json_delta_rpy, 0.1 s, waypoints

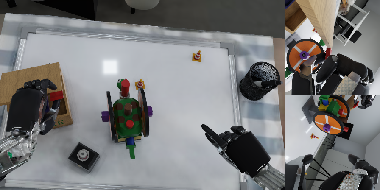R 361 -115 181, 55 79 -26, -7 35 93, 67, tips 13 -2 148, -3 85 143, -6 41 89, -15 37 86, -37 37 81. L 402 243 192, 68 -62 -39, 62 19 76, 20, tips 41 23 135, 55 68 123, 45 47 85, 53 47 79, 68 35 63. Camera 133 65 881, 39 -3 -92, 12 -99 8

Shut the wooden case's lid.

{"right": {"position": {"x": -0.1, "y": 0.1, "z": -0.1}, "rotation": {"roll": -0.1, "pitch": -0.1, "yaw": 0.0}, "grip": 0.73, "thumb": {"thumb_x": 0.0, "thumb_y": 0.7, "thumb_z": 0.1}, "index": {"index_x": 0.0, "index_y": -0.4, "index_z": 0.0}}, "left": {"position": {"x": -17.1, "y": -6.3, "z": -32.1}, "rotation": {"roll": 2.4, "pitch": -4.4, "yaw": 0.4}, "grip": 0.19}}
